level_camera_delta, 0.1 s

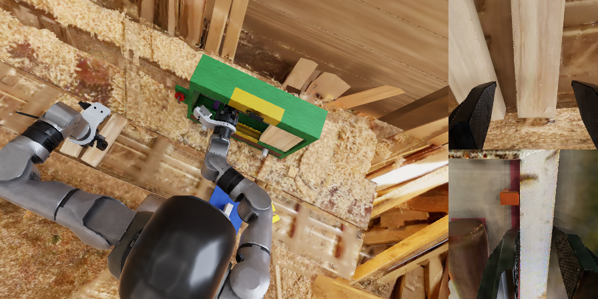R 135 669 320, 26 -2 97, -1 -100 -2, 26. L -246 793 204, 2 100 3, 88 0 -48, 62. Camera 857, 16 96 23, 99 -16 0

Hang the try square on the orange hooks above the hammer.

R497498503500499500474 L500500500500500500501
